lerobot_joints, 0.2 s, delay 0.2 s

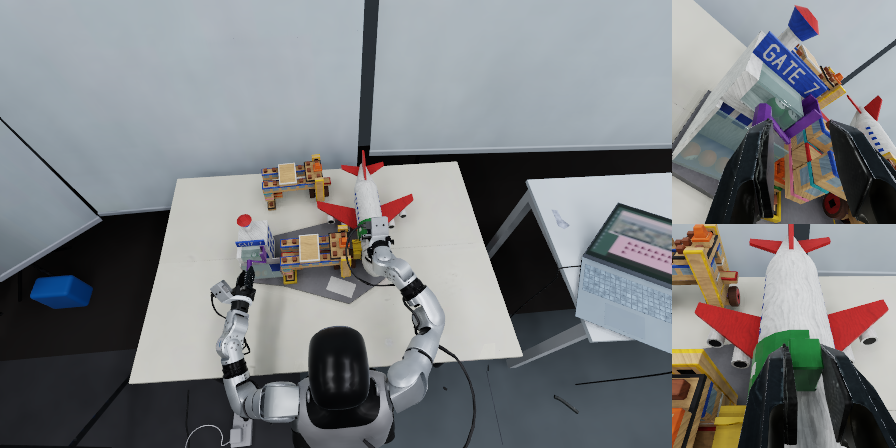R joints -73 -46 35 14 83 36 -42, 477 -145 209, 93 -1 -38, -1 -100 -1, 18. L joints -16 38 25 -11 -87 34 15, 375 256 177, 99 -12 -9, -2 -71 70, 36. Camera -83 6 1153, 52 -3 -85, -9 -100 -2
{"right_j1.pos": -73.1, "right_j2.pos": -46.0, "right_j3.pos": 35.1, "right_j4.pos": 14.2, "right_j5.pos": 83.2, "right_j6.pos": 36.2, "right_j7.pos": -41.9, "right_grip.pos": 23, "left_j1.pos": -15.7, "left_j2.pos": 38.0, "left_j3.pos": 25.2, "left_j4.pos": -10.7, "left_j5.pos": -86.8, "left_j6.pos": 34.1, "left_j7.pos": 14.7, "left_grip.pos": 45}

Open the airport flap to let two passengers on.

{"right_j1.pos": -73.1, "right_j2.pos": -46.0, "right_j3.pos": 35.1, "right_j4.pos": 14.2, "right_j5.pos": 83.2, "right_j6.pos": 36.2, "right_j7.pos": -41.9, "right_grip.pos": 5, "left_j1.pos": -15.1, "left_j2.pos": 38.1, "left_j3.pos": 25.6, "left_j4.pos": -9.9, "left_j5.pos": -86.7, "left_j6.pos": 34.1, "left_j7.pos": 13.7, "left_grip.pos": 44}
